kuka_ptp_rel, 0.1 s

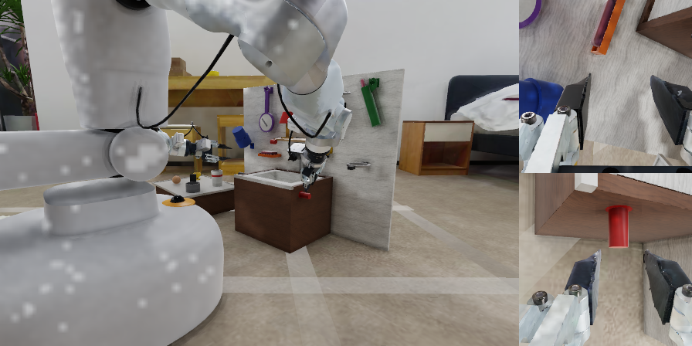R joints -44 31 -9 102 -10 -4 -40, 462 -192 241, 41 49 -77, 86 7 51, 31. L joints 38 -19 54 -109 0 12 -51, 449 244 307, 95 -24 -17, -25 -36 -90, 44. Camera -212 -768 448, 62 76 -18, 77 -63 0

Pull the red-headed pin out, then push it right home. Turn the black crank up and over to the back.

R: GRIP(30.2)
L: PTP_REL {A1 0.11, A2 -1.61, A3 0.96, A4 2.55, A5 3.52, A6 0.77, A7 -0.70}
L: GRIP(38.3)
